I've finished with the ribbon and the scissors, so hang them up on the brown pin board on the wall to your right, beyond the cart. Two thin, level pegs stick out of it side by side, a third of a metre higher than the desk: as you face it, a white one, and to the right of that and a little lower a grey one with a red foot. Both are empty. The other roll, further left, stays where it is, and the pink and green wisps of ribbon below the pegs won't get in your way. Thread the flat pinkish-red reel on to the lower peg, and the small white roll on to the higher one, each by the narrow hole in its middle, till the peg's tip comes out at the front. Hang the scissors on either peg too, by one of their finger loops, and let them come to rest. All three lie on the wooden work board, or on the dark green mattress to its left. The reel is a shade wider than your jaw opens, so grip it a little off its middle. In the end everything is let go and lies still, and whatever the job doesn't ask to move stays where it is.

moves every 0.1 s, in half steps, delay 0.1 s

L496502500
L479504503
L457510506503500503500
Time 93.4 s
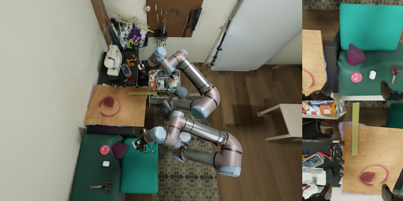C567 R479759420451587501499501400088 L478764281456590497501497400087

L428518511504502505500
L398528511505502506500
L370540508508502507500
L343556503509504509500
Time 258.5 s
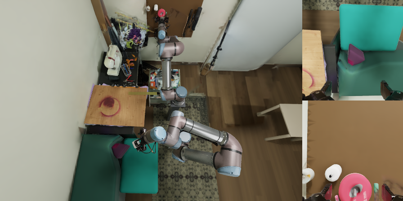C567 R531774627503500600600500497088 L478763280456590497501497400087

R500504500
hold
hold
hold
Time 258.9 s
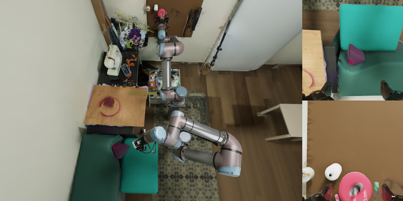C567 R531775627503500600600500497088 L478763280456590497501497400087

hold
hold
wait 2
R500496500
R500496500
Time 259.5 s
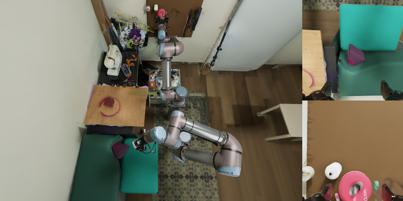C567 R531775627503501600600500497088 L478763280456590497501497400087

R500496500
hold
hold
hold
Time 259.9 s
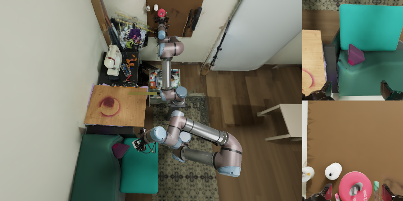C567 R531775627503501600600500497088 L478763280456590497501497400087

hold
hold
hold
hold
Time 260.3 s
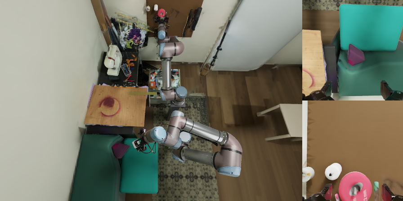C567 R531775627503501600600500497088 L478763280456590497501497400087

done
